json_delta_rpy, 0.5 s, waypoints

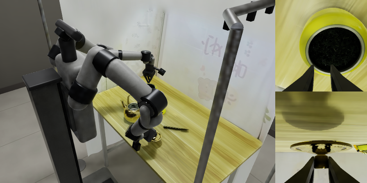R 310 -184 60, 74 5 -67, -6 100 0, 18. L 569 191 121, 1 0 -100, -86 -51 -1, 22. Camera -281 -845 945, 48 67 -56, 81 -59 0

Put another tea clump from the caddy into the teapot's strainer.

{"right": {"position": {"x": 0.1, "y": 0.0, "z": -0.2}, "grip": 0.00}, "left": {"position": {"x": -28.2, "y": 1.1, "z": -47.2}, "rotation": {"roll": -0.2, "pitch": 0.2, "yaw": 11.3}, "grip": 0.27}}
